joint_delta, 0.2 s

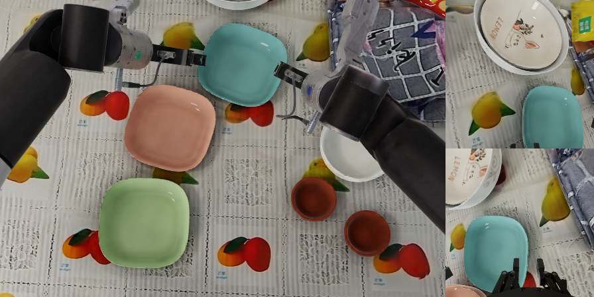R joints 54 35 -67 -81 125 17 -53, 566 -120 68, 51 21 -84, -28 -88 -39, 25. L joints -63 21 67 -52 -97 53 12, 591 56 71, 31 -46 -83, -27 -88 39, 25. Camera 172 -17 981, 28 1 -96, 3 -100 0

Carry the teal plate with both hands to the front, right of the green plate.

R500500500500500500500501 L499501503500497498500501
